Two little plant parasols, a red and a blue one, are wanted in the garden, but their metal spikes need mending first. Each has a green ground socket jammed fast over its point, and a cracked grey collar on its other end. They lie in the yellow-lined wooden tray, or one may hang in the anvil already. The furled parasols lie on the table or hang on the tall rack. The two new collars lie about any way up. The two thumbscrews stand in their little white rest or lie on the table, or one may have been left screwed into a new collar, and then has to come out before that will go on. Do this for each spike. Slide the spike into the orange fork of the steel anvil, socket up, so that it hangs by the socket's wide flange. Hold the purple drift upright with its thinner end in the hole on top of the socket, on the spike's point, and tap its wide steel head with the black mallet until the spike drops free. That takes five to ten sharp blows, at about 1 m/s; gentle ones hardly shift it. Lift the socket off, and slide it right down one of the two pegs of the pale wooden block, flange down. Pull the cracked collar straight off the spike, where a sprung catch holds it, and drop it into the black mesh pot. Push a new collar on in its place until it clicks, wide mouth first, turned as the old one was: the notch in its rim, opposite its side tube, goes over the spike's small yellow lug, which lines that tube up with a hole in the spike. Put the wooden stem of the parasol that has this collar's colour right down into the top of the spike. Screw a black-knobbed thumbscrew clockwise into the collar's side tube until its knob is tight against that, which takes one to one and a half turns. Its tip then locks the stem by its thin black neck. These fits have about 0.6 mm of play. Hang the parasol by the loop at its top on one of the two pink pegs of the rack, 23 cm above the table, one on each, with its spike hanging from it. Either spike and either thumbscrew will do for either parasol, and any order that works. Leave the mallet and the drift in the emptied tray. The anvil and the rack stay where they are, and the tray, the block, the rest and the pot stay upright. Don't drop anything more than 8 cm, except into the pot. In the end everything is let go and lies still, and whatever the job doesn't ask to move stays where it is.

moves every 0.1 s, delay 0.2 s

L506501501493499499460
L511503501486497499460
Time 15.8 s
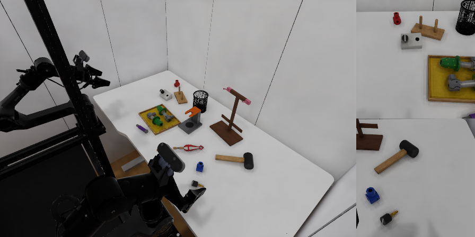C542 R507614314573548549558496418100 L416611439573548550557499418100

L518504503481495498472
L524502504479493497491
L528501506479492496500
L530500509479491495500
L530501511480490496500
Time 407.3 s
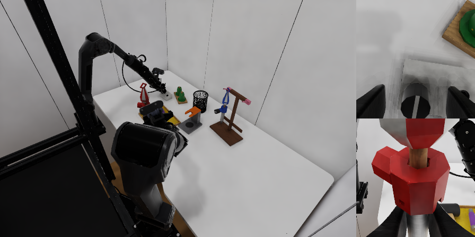C542 R468619389448513584584491553018 L476665495544581538573492432048

L499506499
L499505499
L499505499
L499505499
L499504499
L500503499
hold
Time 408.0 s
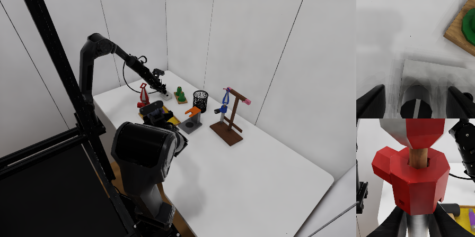C542 R468619389448513584584491553018 L476667495544582538573492432048

hold
hold
hold
L500500500500500499460
L500500500500500499460
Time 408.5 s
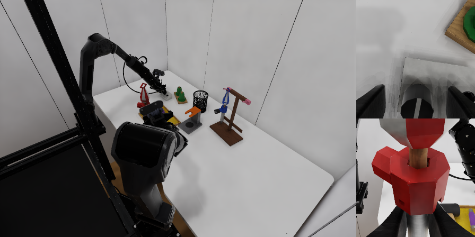C542 R468619389448513584584491553018 L476667495543582538573492433048

L500500500500500500468
L499501499500500500480
L499501499500500500480
L499501499499500500480
R503504500498501501490 L496495497
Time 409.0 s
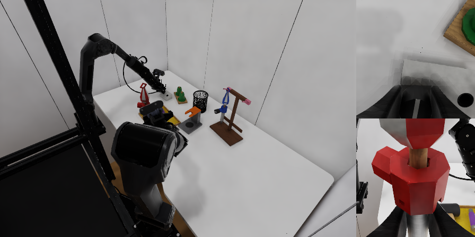C542 R468619389448513584584491553018 L476667495544582538573492432022

R506508500496502502490 L493490494500500501490
R509508500496502504490 L491485492
R511506501496503505490 L490483491
R510504501496503506490 L491484489
R509501501497502507490 L491485488
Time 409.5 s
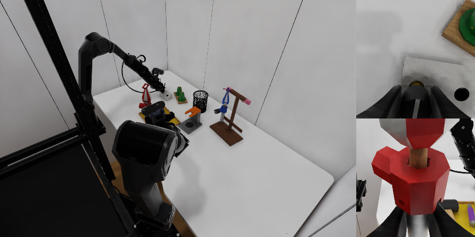C542 R470621389449515585585494552018 L475664494544581538573492432022

R509499503498502508490 L495481479498503501490
R510496505499503508490 L499476471498505501490
R507495504500502507490 L501479472498505501490
R506494504500502506490 L503481469497505501490
R506493504500502506490 L503482465497505502490
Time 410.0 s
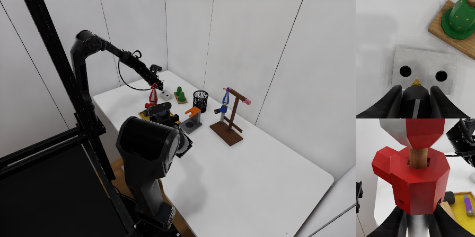C542 R474622390452516586588502548018 L474656488546581536571492430022

R506493504500502506490 L504481462496505501490
R506493504501501506490 L502481460496504501490
R505493504501501506490 L499481460497505502490
R504492504501501506490 L497482461497504502490
R503491504501501506490 L494482461497504502490
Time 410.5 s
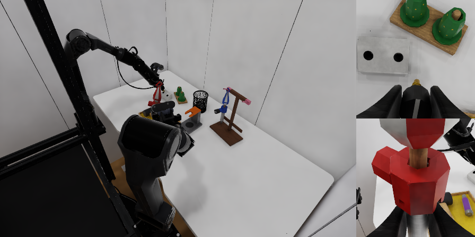C542 R476621392453514587588508546018 L477647474549582530565489425022

R504490505501501506490 L492482461497503502490
R504490505501501507490 L491483461497503503490
R503489504501500506490 L490483462498503502490
R502490502501500506490 L488482462498503502490
R502490502501500505490 L487481462498503501490
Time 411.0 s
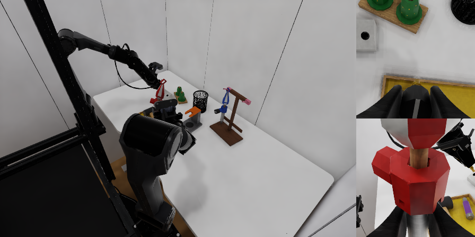C542 R477619393453512588588513545018 L477639457550583524560487421022

R500492500501499504490 L489487474
R500492500502499504490 L489486474499502501490
R499492499502499504490 L488484471500503500490
R499491499502499504490 L486480466500503499490
R499492500501499503490 L488486477
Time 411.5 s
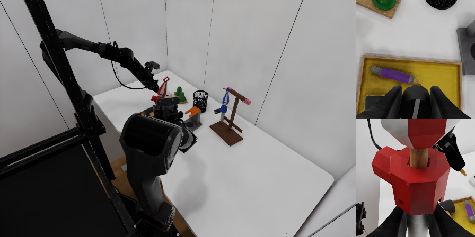C542 R478617394453510588588518545018 L475632443552583520556484418022

R498491499501499503490 L487486478499502499490
R497489498501498503490 L487482474499504498490
R496488497501498504490 L486478468500505496490
R497489497501498503490 L489484479500503498490
R497490497501499503490 L489483481500503496490
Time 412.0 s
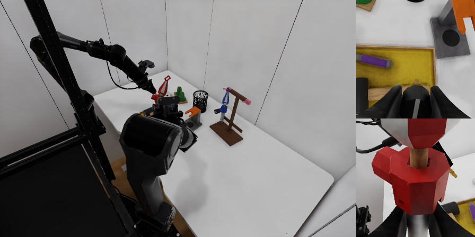C542 R477616394452509587587521545018 L471624430557581515550481415022

R496490496 L487479477500504495490
R496490496502499502490 L486474472499506492490
R497491496501499503490 L486473471498507491490
R497492496 L487472472498508490490
R496493495500500503490 L488475476498507491490
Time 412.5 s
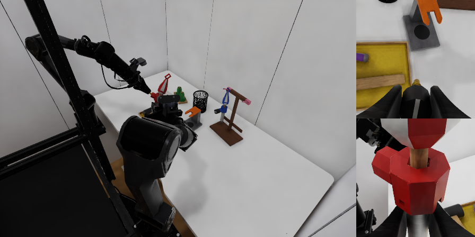C542 R477614394451508587586524546018 L467615418565576508540475412022

R496493495499500503490 L489474477498507489490
R497494494498501503490 L490471476497508487490
R498497495 L493479484498506490490
R498498495498501502490 L494480484498507489490
R498499495497501502490 L496480482498509488490
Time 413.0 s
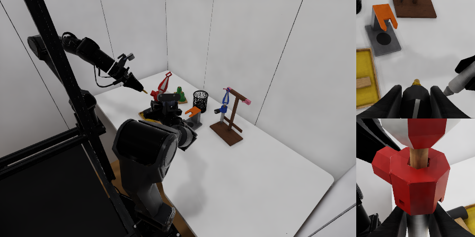C542 R476611393452507587585527545018 L463604406577564495523466409022

R497500495497501502490 L498482484498507489490
R497502496 L500484485499507489490
R497502497 L501486486499507490490
R498502497 L501487486499507490490
R498502497 L501489488499506491490
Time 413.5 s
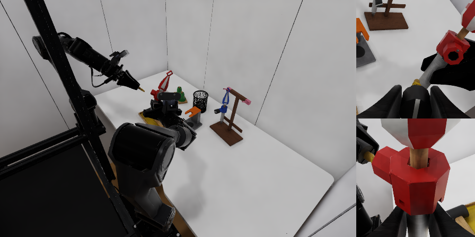C542 R476610392453508588585530543018 L462597399584553485508461408022

R498502497 L504492491500504493490
R498501498 L505495494500503495490
L506498495500502496490
L507500495500502497490
L508501496501502497490
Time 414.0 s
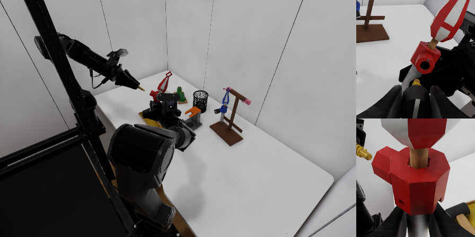C542 R476611391453508588585530543018 L463593394587544478497459409022

L508501497501501497490
L506502498
L504502500
L503501502
L502501502
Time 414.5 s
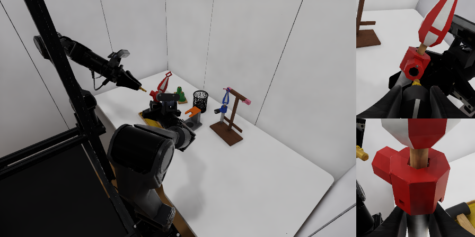C542 R476611391453508588585530543018 L465593392588540475493459409022

L502502502
L502502502
L501501502
hold
hold
hold
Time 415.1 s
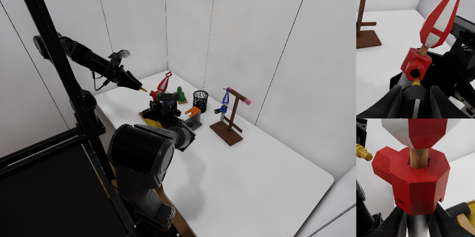C542 R476611391453508588585530543018 L466593392588540475493459409022

L502501500500499499490
L503502500500498497490
L503501499499499497490
L501500498
L500499497
L500499498
hold
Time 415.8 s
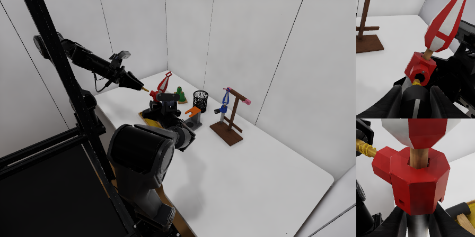C542 R476611391453508588585530543018 L467594393590538477494459409022

hold
hold
L501501499
L503502499499501498490
L504502499
L504502499
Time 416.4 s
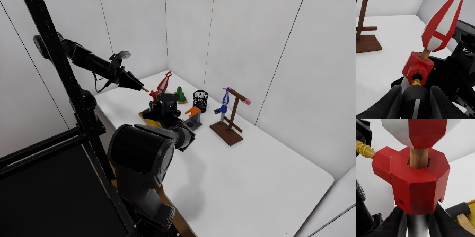C542 R476611391453508588585530543018 L467594392590537476493459409022

L504501500
L503501500
L503501500
L503501500
L504501500
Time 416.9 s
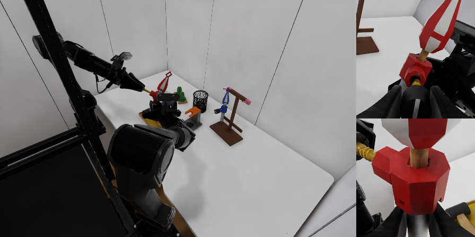C542 R476611391453508588585530543018 L468594391590536475491459409022

L505502500
L506502500
L506502500
L506502500493496502490
L507503499486493504490
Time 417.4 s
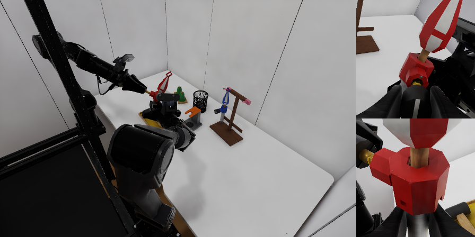C542 R476611391453509588585530543018 L470596391590536475491459409022

L508503499481491505490
L508502500479490505490
L509502499479491505490
L508502498479491505490
L506501499486493503490
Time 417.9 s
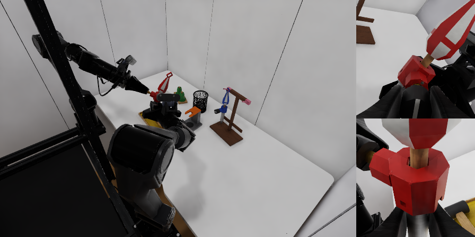C542 R476611391454509588585531542018 L472597391590536476501444417022

R499498500 L504500499492496502490
R498498500 L500500500500500500490
R497498499 L500500500500500500490
R497498499
R497499499 L501502499
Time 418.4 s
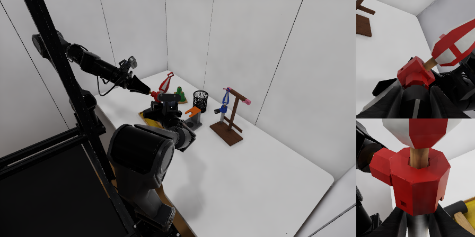C542 R477611392454509589586532541018 L474597391591535478510430429022

R497499499 L501502499521509496490
R497498499 L501501499543518492490
R498499500 L501500499559526489490
R498499500 L501499499564528488490
L501500500565528487490
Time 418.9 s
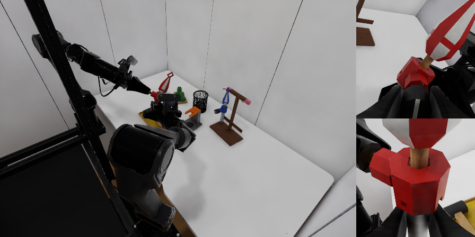C542 R477611391454509588585532541018 L474597390590536476496452412022

L501501501565528487490
L501501500565528487490
L501501501566527488490
L501501501566526488490
L501501501566526487490
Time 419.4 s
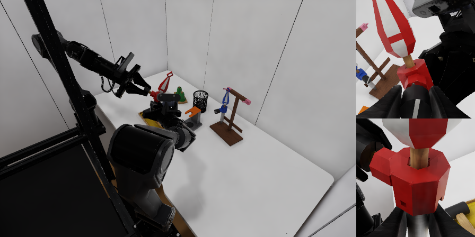C542 R476611391453508588585531542018 L473596389588541474459534415022

L501501502566527487490
L501501502566527487490
L501500502566527487490
L501500502566527487490
L501500502566527486490
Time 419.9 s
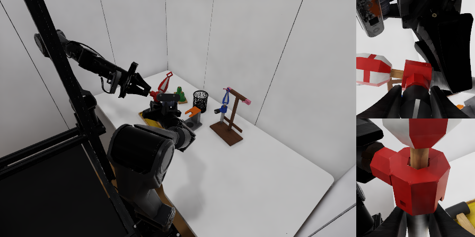C542 R476611391453508588585531542018 L473597389587546480455589507022

L501500502566527486490
L501501502566528486490
L501502502567528487490
L501503501567528487490
L501503501567528486490
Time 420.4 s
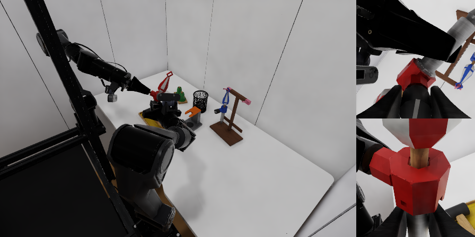C542 R476611392453508588585531542018 L473598389589544486491547588022

L500503501546519491490
L500502500525510495490
L500501500508503498490
L500501500503501500490
hold
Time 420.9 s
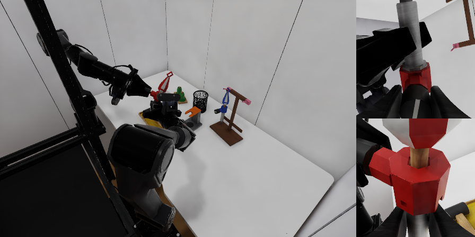C542 R476611392454508588585531542018 L474598390591541488521483596022

hold
hold
hold
L500501500500500500520
L500501500500500500520
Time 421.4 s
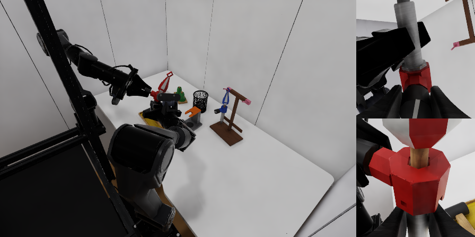C542 R476611392454508588585531542018 L474598390591540488521481596022

L500501500500500500515
R505501501 L499500500
R506501502500503501490
R506501501
R505501501
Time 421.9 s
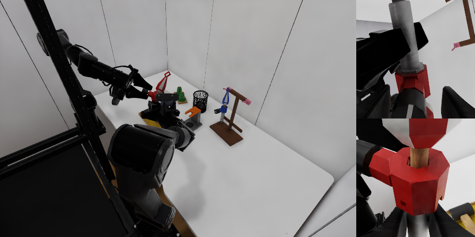C542 R474611391451508587584530545018 L474599390591541488522481596040

R504501501 L500499501478490503500
R503502500 L500499501456481506500
R502502500 L500499501440475508500
R501502500 L500499501435473509500
L499498502434472509500
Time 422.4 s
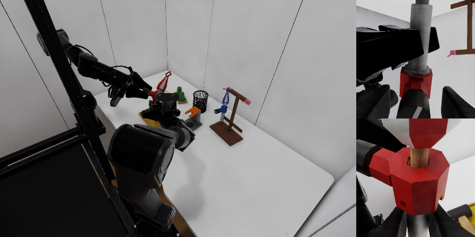C542 R475610391452507588585530544018 L473599389590541487510509599040

L499498502433472509500
L499498502433472509500
L500498503433472509500
L500497504433472509500
L500498504433472510500
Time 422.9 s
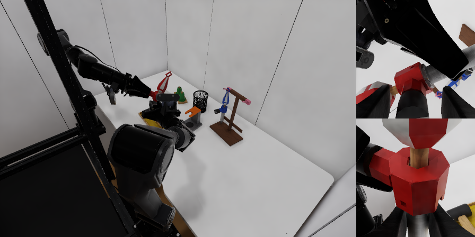C542 R475610391453507588585530543018 L473599388590540484472583548040

L499498504432472510500
L499498504432472510500
L499498504431472510500
L499497504431472510500
L499497503432473510500
